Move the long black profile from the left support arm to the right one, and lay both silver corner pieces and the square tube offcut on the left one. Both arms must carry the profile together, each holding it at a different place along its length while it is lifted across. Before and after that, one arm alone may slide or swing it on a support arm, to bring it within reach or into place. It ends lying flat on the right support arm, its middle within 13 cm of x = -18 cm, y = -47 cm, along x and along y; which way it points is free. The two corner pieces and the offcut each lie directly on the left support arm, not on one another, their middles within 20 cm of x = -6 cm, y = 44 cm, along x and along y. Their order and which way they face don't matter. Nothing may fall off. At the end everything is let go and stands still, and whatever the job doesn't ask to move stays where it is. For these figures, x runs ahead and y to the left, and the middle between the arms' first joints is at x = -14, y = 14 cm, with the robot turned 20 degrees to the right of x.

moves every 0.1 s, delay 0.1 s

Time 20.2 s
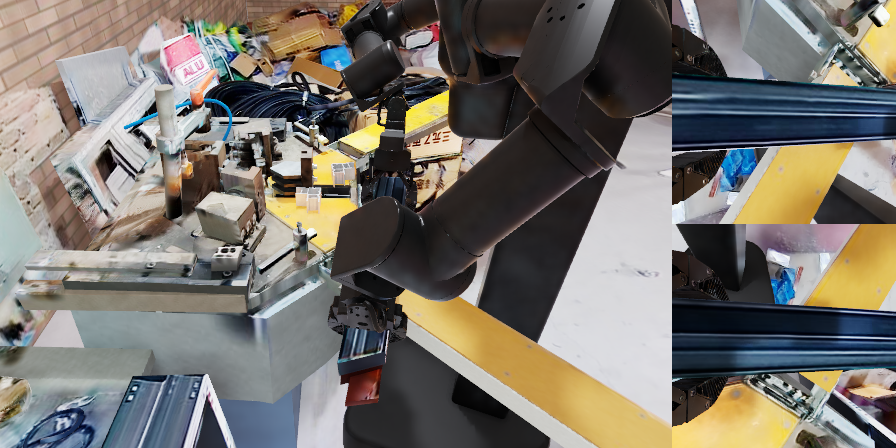C537 R532655460494593464402501518072e531576557 L517652377508591540598500482069e563529351

R499500500500500501480
R499489500 L500492500
R499478500 L499483501
R500468499 L500474499
R500464497 L500469497
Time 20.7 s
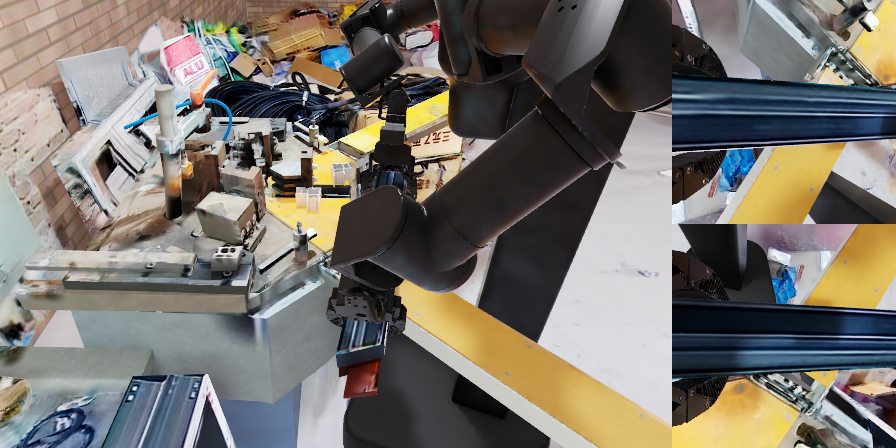C537 R532650461493594466402500519072e530574557 L516648378508591541598500481069e565527351

R499476496 L500480497
R498491497 L500494497
R501497498 L502501498
R501497498 L502501498
R501497498 L502501498
R501497498 L503501498
R501498498 L502501498
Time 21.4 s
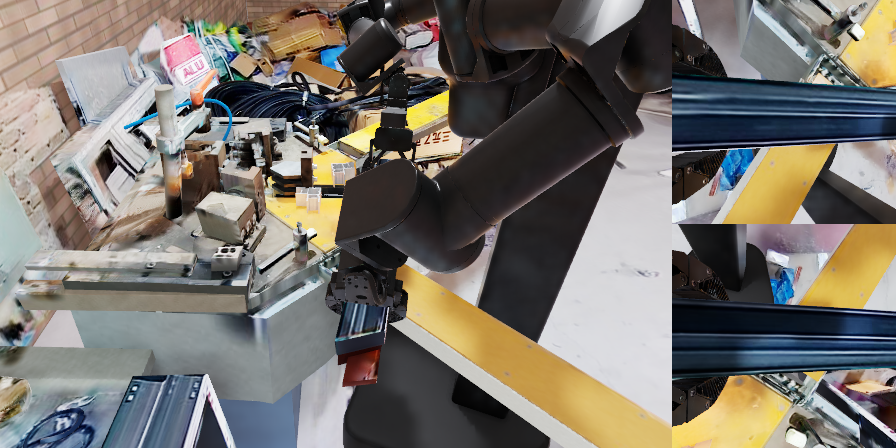C537 R531643461493593465402500519072e528571557 L516641378507591540598500481069e569523353

R501499498
hold
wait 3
R498497508 L499498509
R497494516 L498495517
R493493527 L494492529
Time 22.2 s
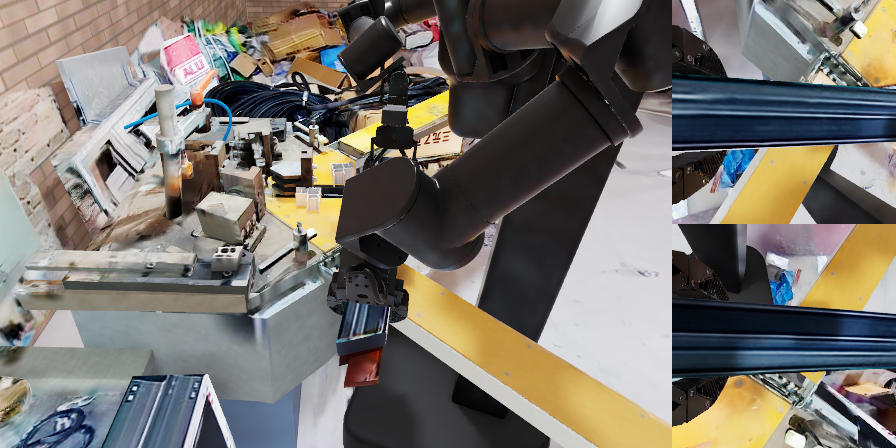C537 R532641463494593464402501518071e529569560 L516641380508592539598499482068e569523353

R492493533 L493491534
R491495537 L492492538
R492496537e515481535 L492493538
R492498537e516479534 L492495538
R491499537 L492497538
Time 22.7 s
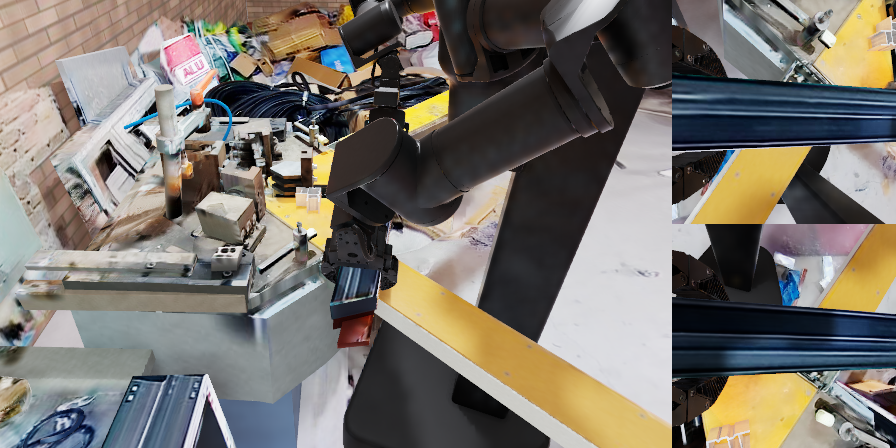C537 R529639478495593464402501518071e536564574 L514638395508592539598499482068e568522353

R492500537 L492498539
R492500538 L492498539
R492500538 L491498539501502501490
R492501537 L492498538
R492501537 L492497538e481518495
